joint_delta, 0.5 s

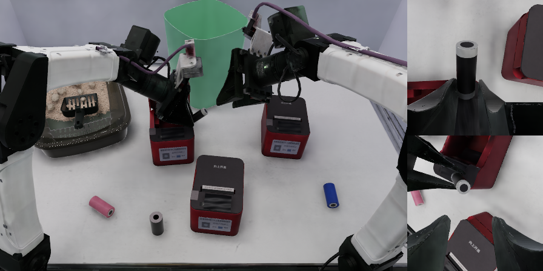R joints 23 89 74 -29 -26 18, 341 -72 211, 43 65 -63, 40 -76 -51, 46. L joints -26 108 81 -28 49 42, 350 14 142, 2 -84 -54, -99 -7 8, 18. Camera -243 3 699, 69 -2 -72, -1 -100 2

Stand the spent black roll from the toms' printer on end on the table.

R501503491509484505501 L488468392757578397482
